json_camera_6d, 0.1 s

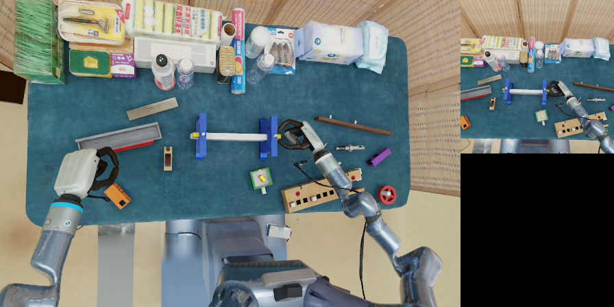R 161 -57 882, -100 -4 -7, 2 -98 18, 29, tips -18 96 116, -36 120 140, -40 78 98, -55 78 85, -68 79 71. L -275 33 666, 53 -2 85, -14 -99 6, 0, tips -9 101 104, 11 107 141, 17 79 86, 33 80 75, 51 81 70. Camera 948, 20 -4 -98
{"right": {"position": [0.161, -0.057, 0.882], "rotation": [0.072, -0.180, -0.981, 0.022, -0.983, 0.182], "gripper": 0.029, "thumb": [-0.018, 0.096, 0.116], "index": [-0.036, 0.120, 0.140], "middle": [-0.040, 0.078, 0.098], "ring": [-0.055, 0.078, 0.085], "little": [-0.068, 0.079, 0.071]}, "left": {"position": [-0.275, 0.033, 0.666], "rotation": [-0.839, 0.146, 0.524, -0.137, -0.989, 0.057], "gripper": 0.000, "thumb": [-0.009, 0.101, 0.104], "index": [0.011, 0.107, 0.141], "middle": [0.017, 0.079, 0.086], "ring": [0.033, 0.080, 0.075], "little": [0.051, 0.081, 0.070]}}

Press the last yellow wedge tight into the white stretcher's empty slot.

{"right": {"position": [0.161, -0.056, 0.883], "rotation": [0.071, -0.181, -0.981, 0.022, -0.983, 0.183], "gripper": 0.031, "thumb": [-0.017, 0.097, 0.115], "index": [-0.036, 0.120, 0.140], "middle": [-0.040, 0.078, 0.098], "ring": [-0.055, 0.078, 0.085], "little": [-0.068, 0.079, 0.071]}, "left": {"position": [-0.275, 0.033, 0.666], "rotation": [-0.839, 0.146, 0.524, -0.137, -0.989, 0.056], "gripper": 0.000, "thumb": [-0.009, 0.101, 0.104], "index": [0.011, 0.106, 0.141], "middle": [0.017, 0.079, 0.086], "ring": [0.033, 0.080, 0.075], "little": [0.051, 0.081, 0.070]}}
